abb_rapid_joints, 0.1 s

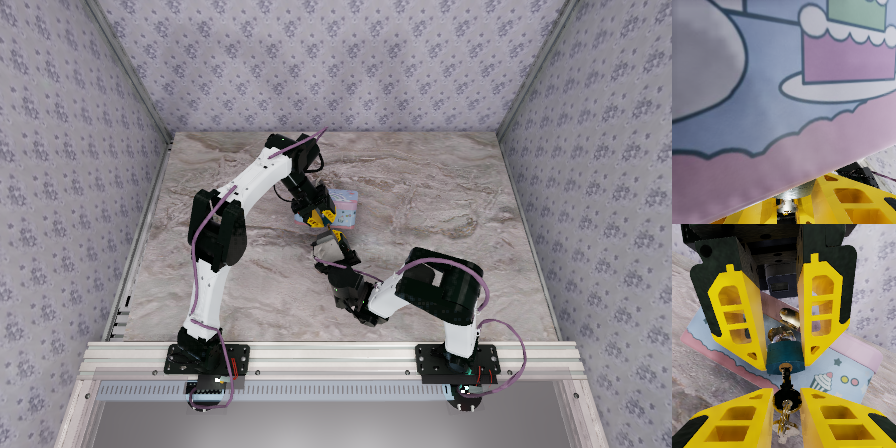R joints 66 108 34 67 54 -15, 282 4 121, 97 21 -8, 23 -90 36, 13. L joints -28 127 115 -80 37 -36, 326 18 125, -32 -51 -80, 24 -86 46, 25. Camera -164 -8 945, 50 0 -86, 0 -100 0
T_ROB_R: MoveAbsJ [66.2,108.2,33.8,66.9,53.7,-15.4], vmax, fine, tool0;
T_ROB_R: g_MoveTo 13.5;
T_ROB_L: MoveAbsJ [-27.8,126.8,114.8,-80.2,37.3,-35.9], vmax, fine, tool0;
T_ROB_L: g_MoveTo 24.5;

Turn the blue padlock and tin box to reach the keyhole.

T_ROB_R: MoveAbsJ [66.3,108.1,33.8,66.0,53.7,-15.5], vmax, fine, tool0;
T_ROB_R: g_MoveTo 0.0;
T_ROB_L: g_MoveTo 14.2;
